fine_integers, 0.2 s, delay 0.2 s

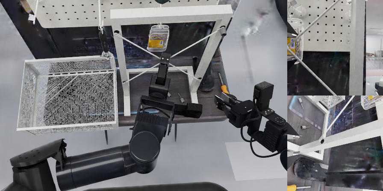R 453 -273 163, 75 44 -50, 40 -90 -19, 22. L 537 -80 280, 97 -25 -1, -1 0 -100, 34. Camera 137 0 925, 41 -1 -91, -3 -100 0
45340,-27278,16279,-24146,-3793,-13101,2208,53745,-8017,28050,-10880,14025,-13878,3418

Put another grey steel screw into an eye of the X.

45758,-23613,11123,-24280,-5807,-13100,2202,53745,-8017,28049,-10867,14016,-13872,0
